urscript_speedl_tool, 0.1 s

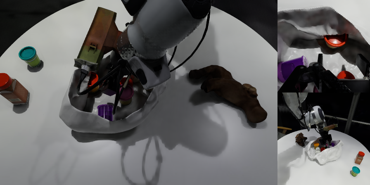R -88 488 295, -49 86 11, 20 -1 98, 60. Camera 563, 0 89 46, 100 0 0

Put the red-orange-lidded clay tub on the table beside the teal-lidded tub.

speedl(in_tool([0.002, 0.001, 0.054, 0.00, 0.00, 0.00]), a=5)
rq_move(73)
